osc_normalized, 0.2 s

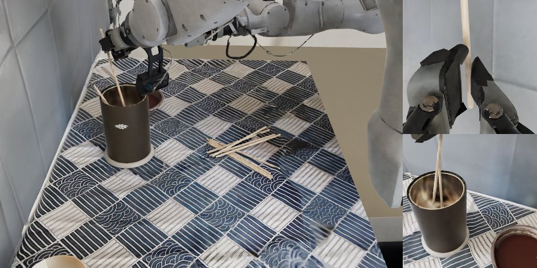R 487 -205 263, 91 40 -5, 40 -92 1, 120. L 618 -94 275, 58 -61 -54, 72 69 0, 2. Camera 408 778 668, 1 -82 -57, -100 -2 1

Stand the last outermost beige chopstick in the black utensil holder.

[0.000, 0.000, 0.000, 0.000, 0.000, 0.000, -1.00, -0.006, 0.004, -0.096, -0.004, -0.005, 0.000, 1.00]
